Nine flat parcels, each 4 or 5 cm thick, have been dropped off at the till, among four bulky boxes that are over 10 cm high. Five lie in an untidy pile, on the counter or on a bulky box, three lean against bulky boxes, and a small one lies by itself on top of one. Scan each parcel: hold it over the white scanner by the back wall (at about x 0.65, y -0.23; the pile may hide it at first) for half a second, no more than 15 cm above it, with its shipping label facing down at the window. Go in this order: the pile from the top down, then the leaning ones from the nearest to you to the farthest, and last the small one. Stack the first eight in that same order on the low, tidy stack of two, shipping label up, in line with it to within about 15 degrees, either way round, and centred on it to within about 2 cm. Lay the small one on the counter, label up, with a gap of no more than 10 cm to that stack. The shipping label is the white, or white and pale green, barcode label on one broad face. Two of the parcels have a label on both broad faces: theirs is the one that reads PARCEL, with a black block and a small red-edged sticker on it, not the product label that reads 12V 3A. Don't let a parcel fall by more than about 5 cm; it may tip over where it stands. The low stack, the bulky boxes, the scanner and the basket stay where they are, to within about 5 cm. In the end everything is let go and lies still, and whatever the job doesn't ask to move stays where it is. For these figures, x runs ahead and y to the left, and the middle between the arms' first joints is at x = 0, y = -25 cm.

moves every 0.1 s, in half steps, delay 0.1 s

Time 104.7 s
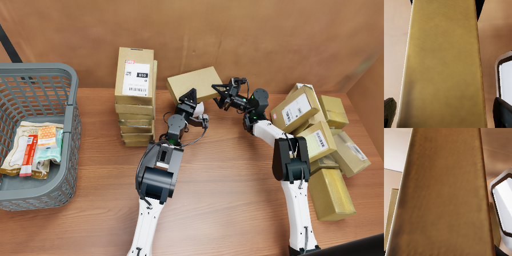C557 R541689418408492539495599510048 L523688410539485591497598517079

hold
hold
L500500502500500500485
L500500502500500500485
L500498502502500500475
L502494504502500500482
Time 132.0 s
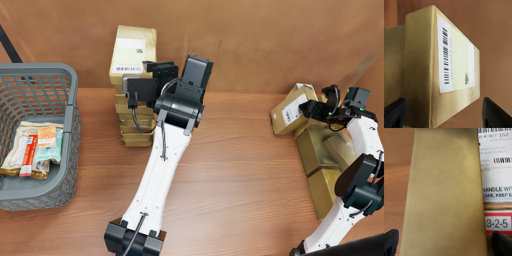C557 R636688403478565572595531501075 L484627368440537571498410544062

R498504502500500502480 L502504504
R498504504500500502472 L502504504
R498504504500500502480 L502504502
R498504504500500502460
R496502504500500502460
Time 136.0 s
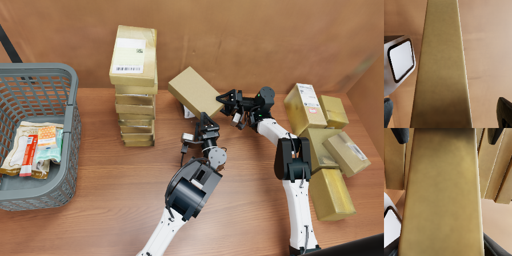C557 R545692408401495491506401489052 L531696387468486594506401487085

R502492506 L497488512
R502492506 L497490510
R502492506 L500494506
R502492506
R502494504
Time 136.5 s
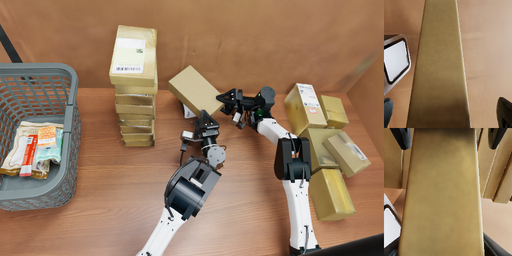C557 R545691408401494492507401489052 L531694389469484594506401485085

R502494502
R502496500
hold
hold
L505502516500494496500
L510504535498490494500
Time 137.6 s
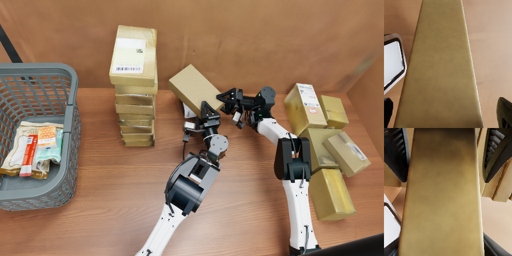C557 R545691408400494493507401489052 L531693399465485592506401486085

L499504514
L506508502
L506506502
L504506500
L504506500
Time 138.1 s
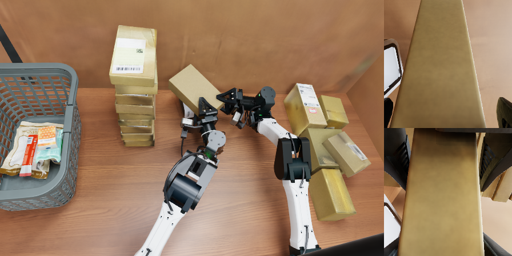C557 R545691408400494493507401489052 L529693401464484592506401485085

L504504500
L504502500
hold
hold
hold
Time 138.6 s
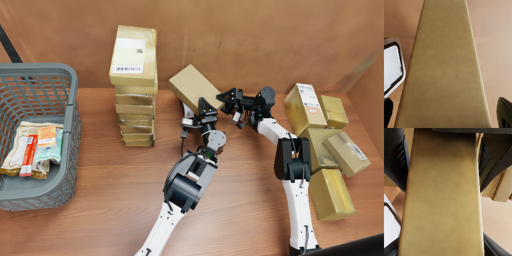C557 R545691408400494493507401489052 L530693401465485592505401486085

L502500500500500500483
L500500502500500500483
L498502502498500500473
R500494498 L498508502498500502481
R500494498 L498508502498500502465
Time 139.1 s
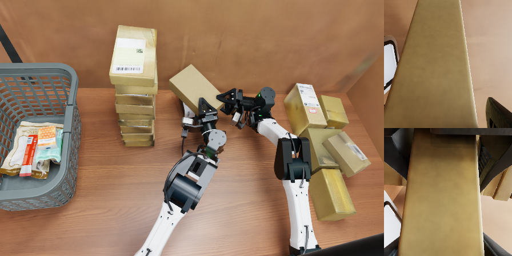C557 R545692409400494494507401489052 L530692402465484592503401484067

R500494498 L498508504498500502466
R498494498 L498508502498500502460
R500494498 L498508500498500502460
R500494498500498498514 L498508498498500502460
R502494498 L500510496
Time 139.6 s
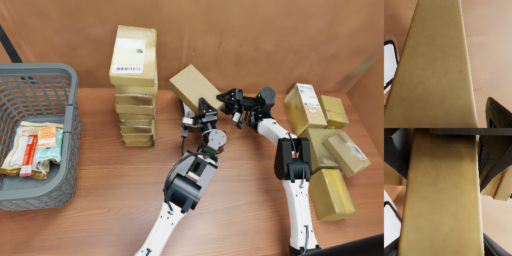C557 R545692409400494494507401489052 L530692402465484592503401484067

R504492498502498500519 L498508496
R504494498506498500508 L498498496
R528498500502508502515 L498498496
R554502502500518502512 L498498496
R586508504494530504507 L496498496
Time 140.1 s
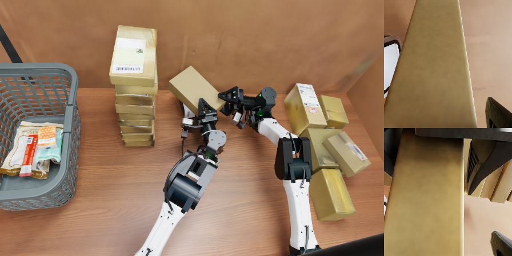C557 R546690408400494493507401487080 L530694402465485592504401485067

R613514513492540505500 L496498496
R618516508462540506500 L496494496500498502460
R614516499430536503500 L492496497500496502460
R612508479407534506500 L505468486493498518460
R611500463403534508500 L520440477488500535490
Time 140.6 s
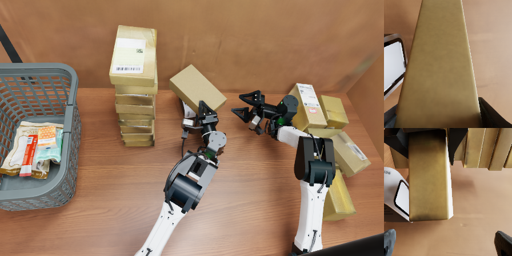C557 R567690405401494514507401509084 L531695401466486593506401487052

R618502448401538512505 L529384460478494559490
R626508440401542516505 L538312446479492573490
R633514432403548518505 L530268442481486579490
R633518429403552520500 L514266445481480583490
R633516425410554520500 L491296455476474587490
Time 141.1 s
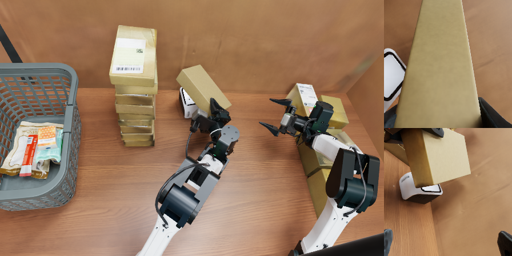C557 R593684392409505541526430566090 L536680394469494595550414511052

R633516423417556519500 L480314467474470587490
R633518421425558517505 L472314470472472586490
R634520419431558516505 L468304470472472584490
R632522416437558514500 L468294464473476582490
R632522416441558512500 L468290462471478582490
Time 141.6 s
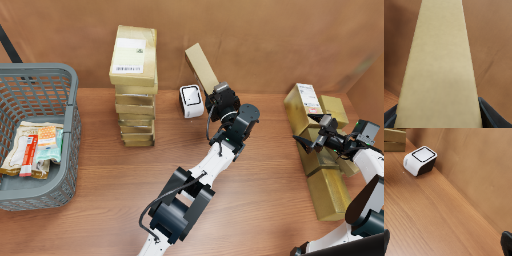C557 R621679373429523567562476575095 L533655390460498592587467537052

R634516419449558507500 L463294459466478586490
R635506423456558503500 L457300457464478588490
R637500423460558501507 L451310457460480594490
R638502419460558503507 L448328461454482597490
R640512419457562517505 L442362470447484603490
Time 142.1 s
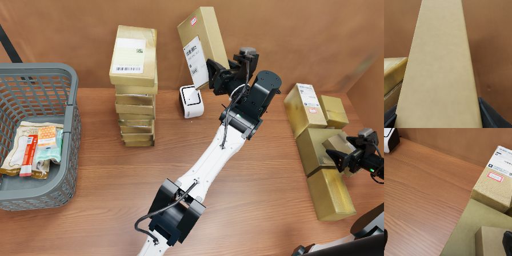C557 R648675355458544580589501546099 L527619386453497588583533545052

R640520419454566529500 L441394480441488606490
R618538438454566553500 L416424491433492608490
R601562454457568575500 L396436495431496606490
R574582473460564596500 L366450499443502580490
R557584482463564604500 L348460502454506555490
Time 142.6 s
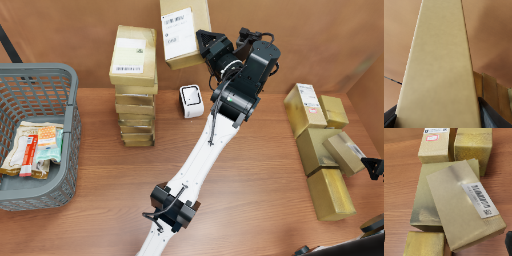C557 R671674341482557580596530501102 L513602384449502586536591519052

R544578495465562608500 L344476502472508524490
R534574502467560610500 L346468492492510497490
R525572512469558610500 L381462478507510482490
R517570517469556608500 L415462474514510475490
R502566528479540583500 L462464475515510479490
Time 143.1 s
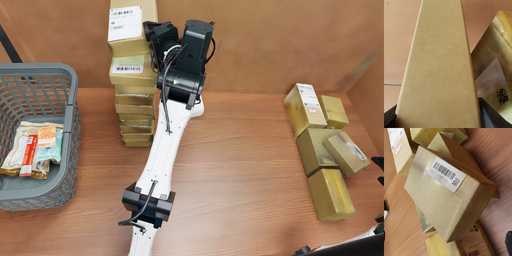C557 R679683341475561575553573458102 L481605389447516584522598495052

R490564537486526555500 L493466480515510483490
R486550529494512534500 L505466480515508489490
R477548519494504530500 L504458476515504489490
R480544507494502524500 L498452470515500491490
R484544503497500520500 L496446468517498491490
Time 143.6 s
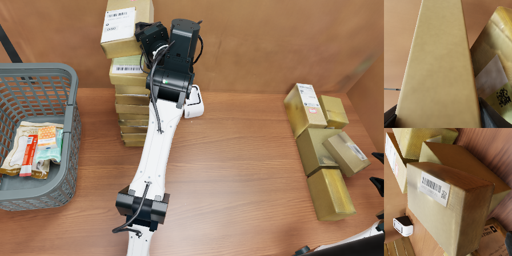C557 R680686345473560575529580447102 L479608390453519586527596493052

R484544503497498518500 L496448474518498493490
R486542503497496516500 L497460478512498495490
R488538503497496514500 L497474482508498497490
R490530501497498510500 L499492492
R494514500 L498506502
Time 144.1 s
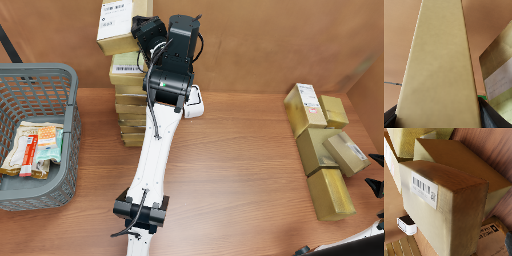C557 R679690346469559575523581445102 L478600386453514587531595502052

L500514506
L499514508
L499514508
L500512506
L500512506
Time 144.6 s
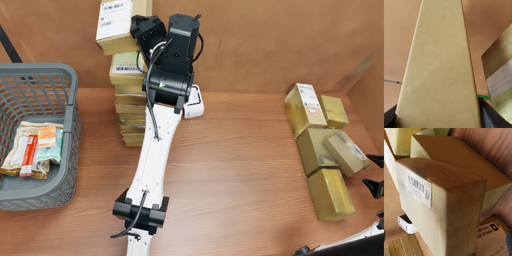C557 R679691345468559574522581445102 L477599385452513587531595502052

L501512508
L502510506
L502506504
L500506504
L500504504
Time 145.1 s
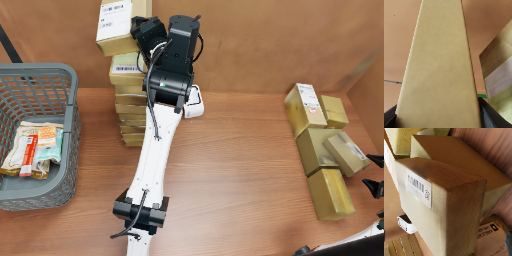C557 R679691345468559574522581446102 L477600386452514587531595501052

L502504504
L502504504
L502504504
L500504504
L500504504
L502504504
L502504504
L502504502
L500504502
R495508510 L502510496498502506490
R491516519 L505516486497502508490
R482522525 L507524458497502518490
R474528524498504506500 L509506426503502522490
R476526523497504508500 L511494398504504528490
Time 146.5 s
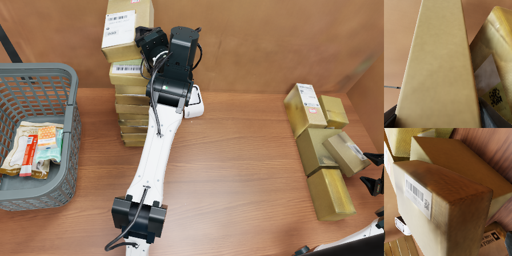C557 R678694349469558575525581447102 L479611388452515587526597498052

R477520521495506508500 L509496392506502532490
R481514521498506506500 L509510398502502536490
R479514521496506506500 L512528411496500538490
R483506511496506504500 L508528434492500532490
R490498503496506502500 L505520452494500524490
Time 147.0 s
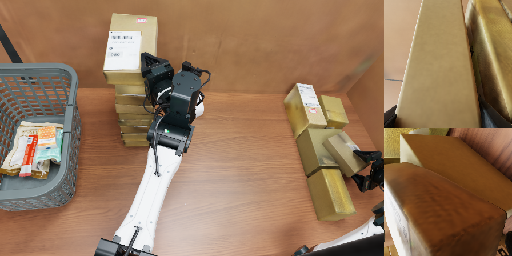C557 R674700354468558575523582447102 L483616372453502588507600502052

R494494496 L498508468497500516514
R494494496 L497506480495500510500
R496494496 L499504486496500506505
R496494496 L501516492492500505494
R496494496 L500514494494500504507
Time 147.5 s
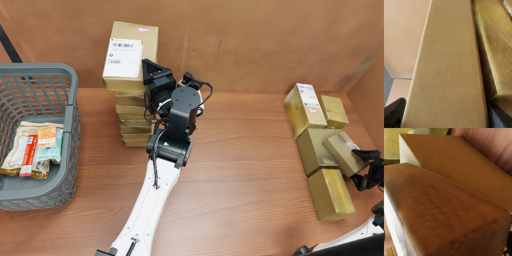C557 R674700355468557575520582446102 L483617368453498588500600502060

R498494496 L500510494494502502510
R500496498 L500514494494500504505
R500496500 L502518496492500503500
R500496500 L502518498492500503500
L502516500494500502500
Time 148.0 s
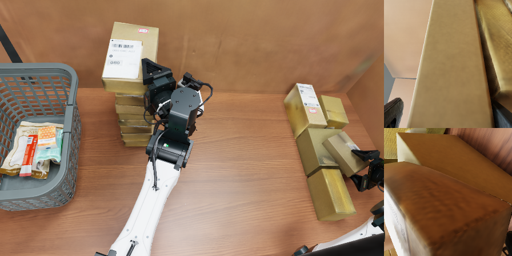C557 R673700354470560574521580444102 L483616367453497588499600503067

R500496500 L504516476
R500496500 L505506452
L505484428506502498500
L501476416508500497500
L499476422508500497500
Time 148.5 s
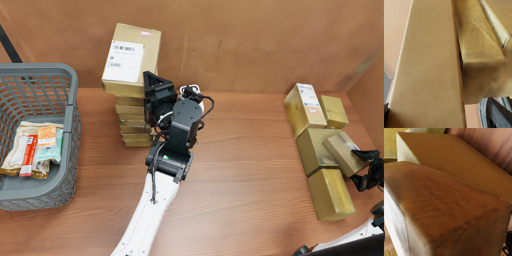C557 R673700354470560574521580444102 L485621359454502589497600496068

L499478430506498496500
L497480456506498496500
L497482478506498496500
L480470493506500496500
L466454496506500496500
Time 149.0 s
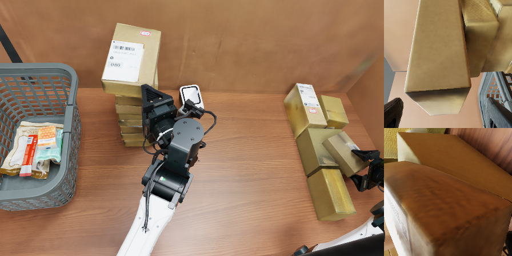C557 R673700354470560574521580444102 L485620349453501588497600497068

L452430497508502495500
L448404495516504493500
L466410506519508491500
L485432515516510493500
L498450528514510495500
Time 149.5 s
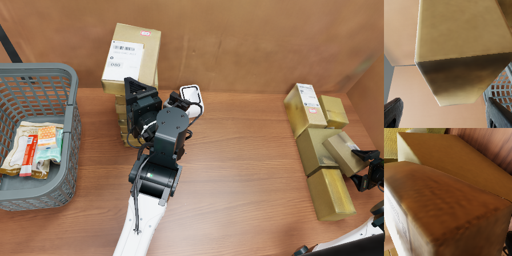C557 R673700354470560574521580444102 L475614349450503586496600494068

L503464540510508495500
L503466544510506495500
L501464544512506495500
L501464544512506495500
L501462544514506495500
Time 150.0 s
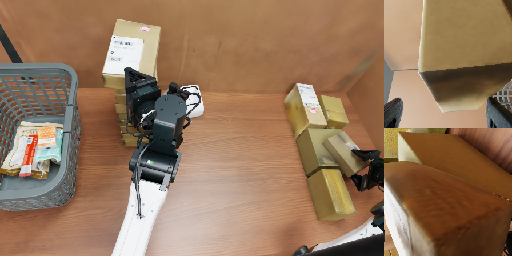C557 R673699354470559575521581445102 L475614356450504587496600493068

L501462544514508495500
L501462544512508495500
L501462546512508495500
L501460546512508495500
L501464546512506495500
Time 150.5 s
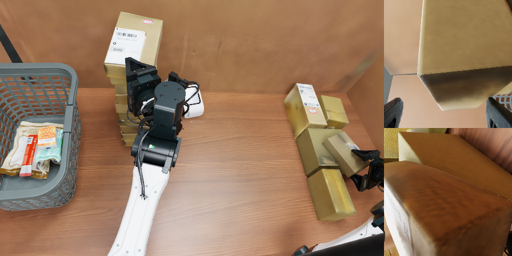C557 R673699354469559575521581445102 L474613364451504587496600494068

L501464544514506495500
L502464532514506495500
L501464520512506495500
L501462510512506495500
L501462508514506495500
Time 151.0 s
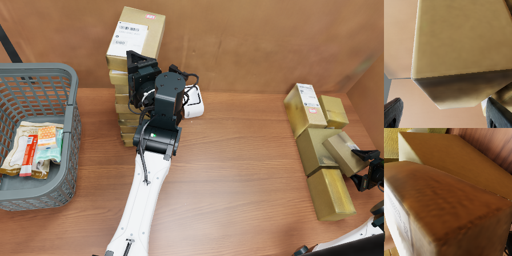C557 R673699354469559575521581445102 L474614369451504587496600494068

L502464494512506495500
L503464480512506495500
L502466470512506495500
L503468458512504495500
L502474464510504497500
